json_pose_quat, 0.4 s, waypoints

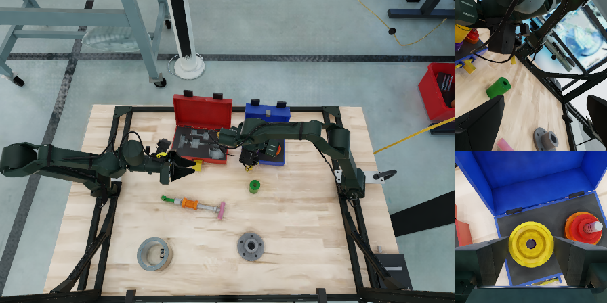R 181 -102 87, 46 -18 -87, -36 -93 1, 51. L 24 122 195, -3 -99 -12, -67 -7 74, 66. Camera -304 10 1007, 43 -1 -90, 0 -100 1
{"right": {"position": [0.181, -0.102, 0.087], "rotation": [0.051, 0.951, -0.173, 0.253], "gripper": 0.051}, "left": {"position": [0.024, 0.122, 0.195], "rotation": [0.621, 0.696, -0.278, 0.228], "gripper": 0.066}}

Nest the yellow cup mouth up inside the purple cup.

{"right": {"position": [0.181, -0.102, 0.073], "rotation": [0.048, 0.950, -0.172, 0.254], "gripper": 0.010}, "left": {"gripper": 0.067}}
